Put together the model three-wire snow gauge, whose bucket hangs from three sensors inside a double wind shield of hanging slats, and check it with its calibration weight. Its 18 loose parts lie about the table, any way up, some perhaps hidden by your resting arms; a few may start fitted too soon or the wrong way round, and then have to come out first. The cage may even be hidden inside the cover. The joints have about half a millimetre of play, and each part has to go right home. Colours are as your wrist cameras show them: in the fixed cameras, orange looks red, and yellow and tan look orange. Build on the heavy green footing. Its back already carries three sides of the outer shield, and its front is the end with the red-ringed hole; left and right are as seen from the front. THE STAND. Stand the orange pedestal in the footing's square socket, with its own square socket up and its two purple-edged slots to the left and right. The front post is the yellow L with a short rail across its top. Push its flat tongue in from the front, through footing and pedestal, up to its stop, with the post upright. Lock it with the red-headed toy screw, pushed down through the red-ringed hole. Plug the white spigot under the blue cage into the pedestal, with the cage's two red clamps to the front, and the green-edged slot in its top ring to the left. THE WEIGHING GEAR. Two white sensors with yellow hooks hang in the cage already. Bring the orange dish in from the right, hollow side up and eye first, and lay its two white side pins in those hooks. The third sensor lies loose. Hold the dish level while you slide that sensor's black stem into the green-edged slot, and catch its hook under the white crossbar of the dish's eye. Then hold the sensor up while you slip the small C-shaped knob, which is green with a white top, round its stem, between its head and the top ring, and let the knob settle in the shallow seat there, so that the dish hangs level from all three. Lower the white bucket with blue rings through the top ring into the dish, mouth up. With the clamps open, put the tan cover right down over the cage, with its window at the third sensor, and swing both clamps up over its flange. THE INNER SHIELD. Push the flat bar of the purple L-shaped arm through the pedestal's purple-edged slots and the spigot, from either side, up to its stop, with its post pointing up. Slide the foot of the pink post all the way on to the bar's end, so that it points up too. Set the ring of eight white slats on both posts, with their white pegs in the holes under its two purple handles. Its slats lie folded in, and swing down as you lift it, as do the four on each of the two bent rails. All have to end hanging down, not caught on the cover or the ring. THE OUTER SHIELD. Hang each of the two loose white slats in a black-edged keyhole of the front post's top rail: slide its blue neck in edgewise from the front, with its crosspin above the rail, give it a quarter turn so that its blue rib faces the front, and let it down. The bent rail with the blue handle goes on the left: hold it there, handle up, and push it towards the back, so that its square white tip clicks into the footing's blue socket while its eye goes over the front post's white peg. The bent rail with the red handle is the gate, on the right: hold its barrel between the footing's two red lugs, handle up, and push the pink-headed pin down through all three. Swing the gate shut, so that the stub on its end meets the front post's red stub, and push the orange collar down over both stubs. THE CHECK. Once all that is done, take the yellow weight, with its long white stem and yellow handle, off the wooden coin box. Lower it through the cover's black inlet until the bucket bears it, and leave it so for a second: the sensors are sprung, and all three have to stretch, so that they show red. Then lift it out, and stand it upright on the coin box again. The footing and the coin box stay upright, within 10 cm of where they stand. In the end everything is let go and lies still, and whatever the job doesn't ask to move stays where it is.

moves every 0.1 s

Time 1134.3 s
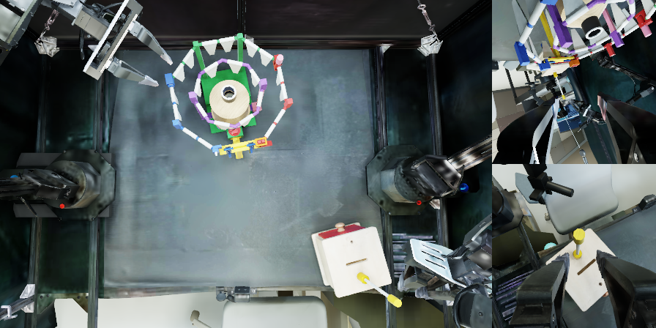C584 R577640203470571436409499542028 L459637310572561468559469574042

L491492502488490497505
L491491502487489497505
L491493502488490497500
L491493502488490497500
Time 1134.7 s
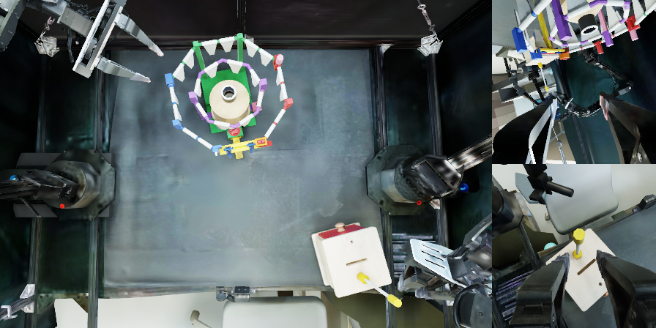C584 R577640203470570436409499542028 L455634312578555471548477585046

L490492503486489496500
L491493502488491496500
L491495504487490496500
L490497505485488495500
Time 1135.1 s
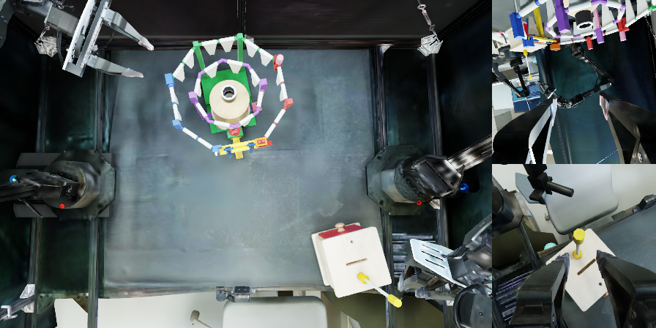C584 R577640203470570436409499542028 L452632313584548474536487593046

L492498505487491496500
L494503505489493496500
L496508506490493496500
L495511507489492496500
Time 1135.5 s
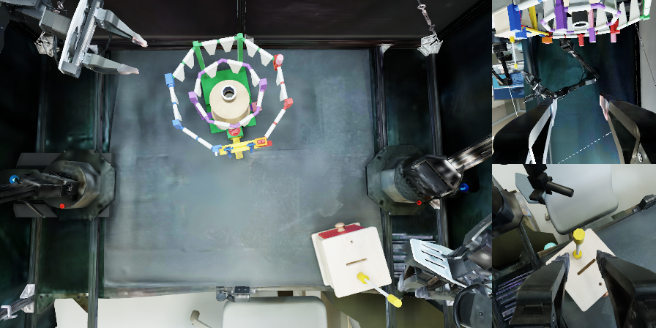C584 R577640203470570436409499542028 L449633315588542478527495596046

L495511508489493496500
L497513505492496497500
L500515503495498497500
L501518503496499498500
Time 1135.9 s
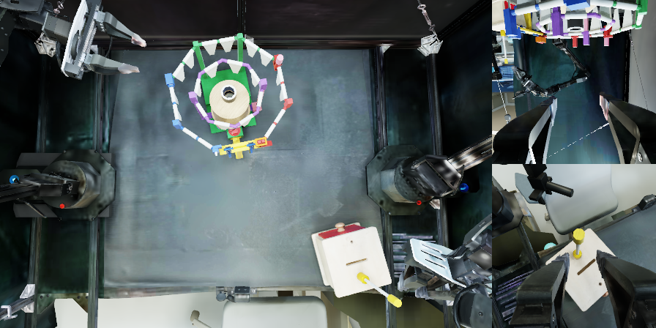C584 R577640203470570436409499542028 L448637317591538481521500598046

L501520503496499498500
L501520504496499498500
L501520503496500498500
L502519504496500498500
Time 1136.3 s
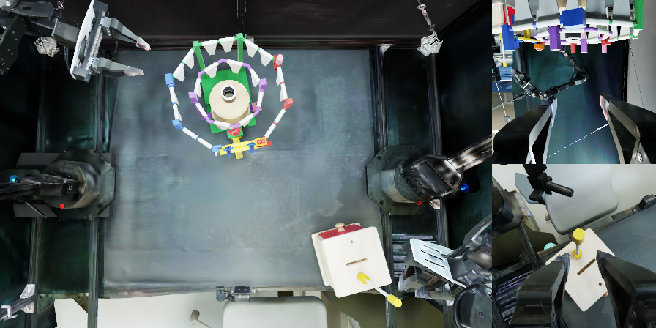C584 R577640203470570436409499542028 L448643319591537481520500598046

L501519503496499499500
L501519502496499499500
L501520500496500499500
L501520500496500499500
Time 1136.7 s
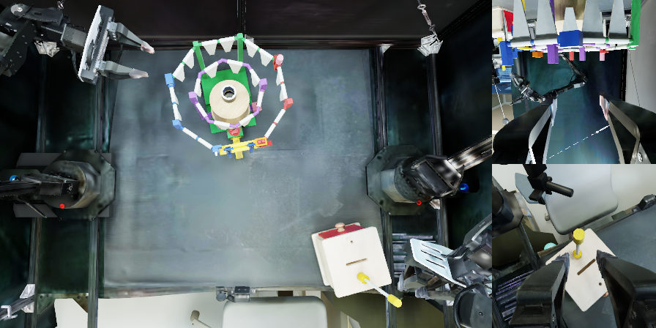C584 R577640203470570436409499542028 L448649320591537481520501598046

L501520500496500499500
L501519499497500499500
L501519499497499499500
L501519499497499499500
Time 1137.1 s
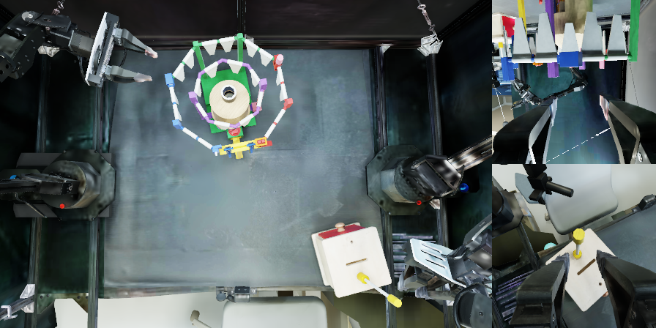C584 R577640203470570436409499542028 L448655320591537482520500598046

L501520499496500499500
L500520498496500499500
L500519497496500499500
L499519496497499499500
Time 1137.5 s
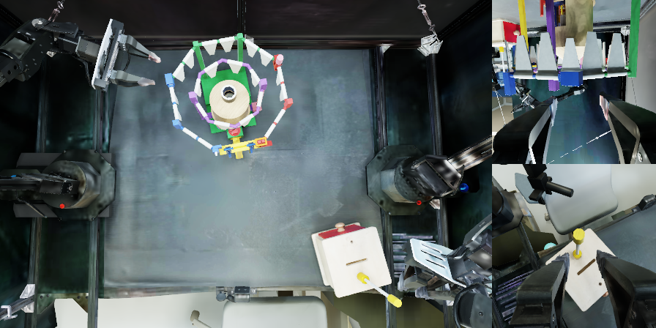C584 R577640203470570436409499542028 L448661320591537481520501598046

L500519496497499499500
L500520496497499499500
L499520496496500499500
L499519495496500500500
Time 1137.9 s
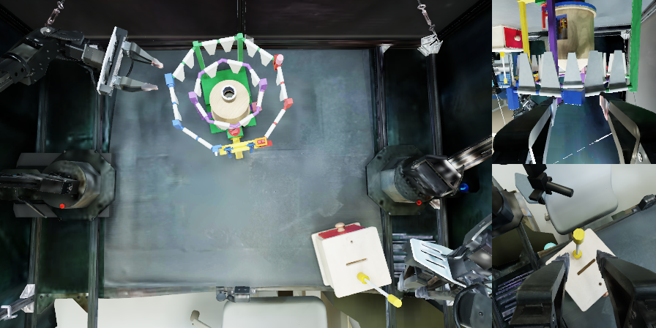C584 R577640203470570436409499542028 L448667319591537481520501598046

L499518496496499500500
L500513496497499499500
L500512496497499499500
L499513495497500499500
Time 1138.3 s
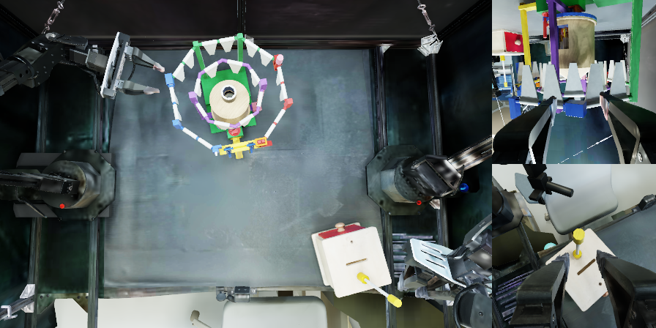C584 R577640203470570436409499542028 L448671319591537482520501598046

L499514494496500500500
L499513494496500500500
L499512494497500500500
L499511494497500499500
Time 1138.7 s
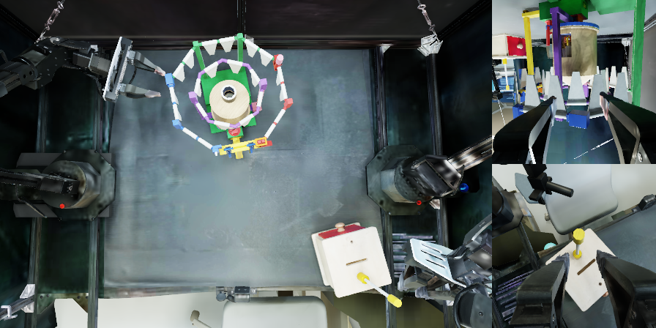C584 R577640203470570436409499542028 L448675318591538481520501598046

L499510494497499499500
L500510495497499499500
L500509494496499500500
L500509494496500500500
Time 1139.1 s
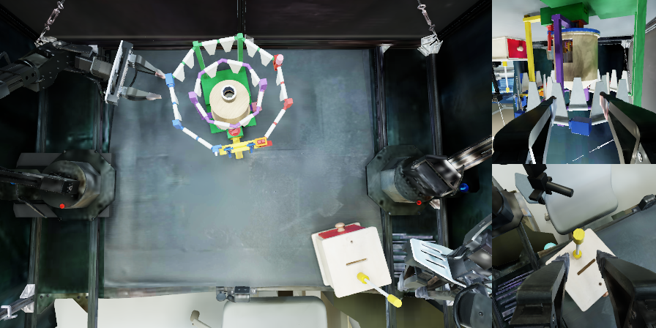C584 R577640203470570436409499542028 L447677317591538482519501598046

L500507495497500499500
L500507494497500499500
L500507494496500499500
L500508494496500499500
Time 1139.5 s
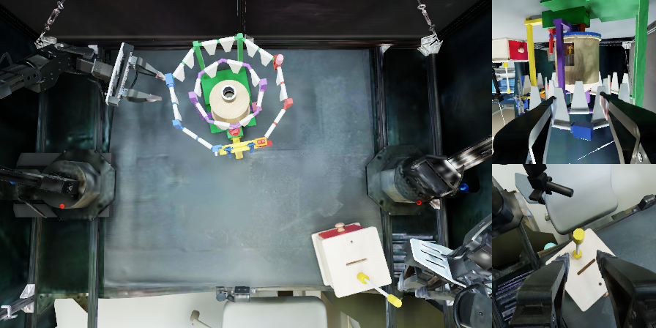C584 R577640203470570436409499542028 L447679317591538481520501598046

L500507495497500500500
L500507495497500500500
L500507495497499499500
L499508493496500499500
